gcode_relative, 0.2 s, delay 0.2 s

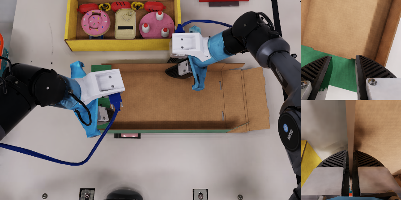R 398 -80 167, -1 62 -79, -100 -1 1, 2. L 287 84 219, 12 -31 -94, -96 -27 -4, 34. Camera 122 -29 834, 27 1 -96, 0 -100 -1

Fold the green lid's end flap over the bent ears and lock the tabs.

T1 G91 G1 X0.0 Y0.0 Z0.0 A0.0 B0.0 C0.0 S0.0
T2 G91 G1 X-2.5 Y2.4 Z0.8 A1.5 B-2.9 C6.1 S34.0
